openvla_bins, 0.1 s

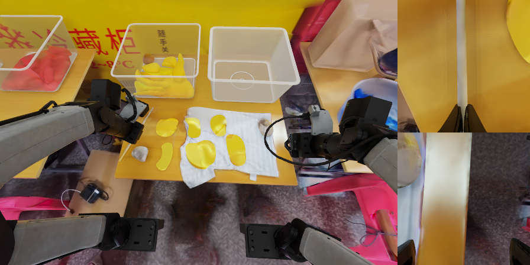R 316 37 518, -1 4 100, 100 -3 1, 75. L -221 -1 582, 6 14 99, 91 39 -11, 5. Camera 547, -2 -44 -90

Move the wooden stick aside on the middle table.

136 133 125 125 128 127 197 131 125 129 130 130 137 0
